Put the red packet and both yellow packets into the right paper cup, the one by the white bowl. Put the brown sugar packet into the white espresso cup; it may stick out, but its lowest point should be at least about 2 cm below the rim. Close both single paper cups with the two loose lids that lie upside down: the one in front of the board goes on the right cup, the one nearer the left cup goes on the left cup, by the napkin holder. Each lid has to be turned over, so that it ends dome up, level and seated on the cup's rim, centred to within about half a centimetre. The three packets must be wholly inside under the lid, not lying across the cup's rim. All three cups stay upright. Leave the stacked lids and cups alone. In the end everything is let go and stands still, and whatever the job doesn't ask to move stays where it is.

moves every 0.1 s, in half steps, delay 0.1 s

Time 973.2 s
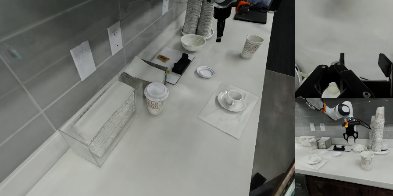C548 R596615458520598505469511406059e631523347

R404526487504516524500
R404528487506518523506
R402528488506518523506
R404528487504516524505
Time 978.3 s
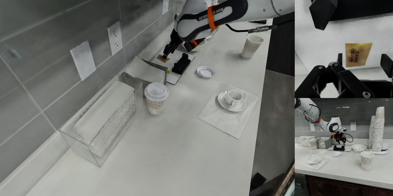C548 R530636451473594522435499424065e615536348

R477526522
R482522519
R486518516
R489516513
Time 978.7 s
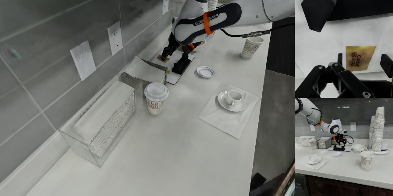C548 R528641452473594522435499424065e613540349

R488516511
R488516511
R488514511
R488512511
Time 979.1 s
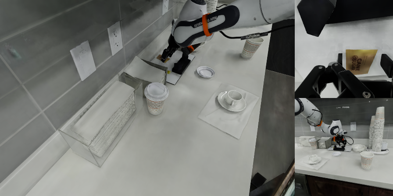C548 R528643452473594522436499424065e613542350

R488510511503500505494
R488508511503500505494
R488504511
R488504511
